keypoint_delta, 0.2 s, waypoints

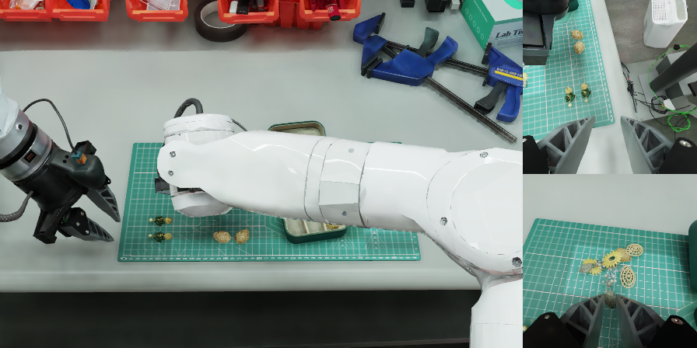R -75 812 539, -5 87 49, 99 0 11, 11. L -210 767 447, 46 88 -10, -22 0 -98, 26. Camera 850, 0 82 57, 100 0 0

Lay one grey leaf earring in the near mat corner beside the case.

R499491500503498504494498503 L500500500501500504499500495
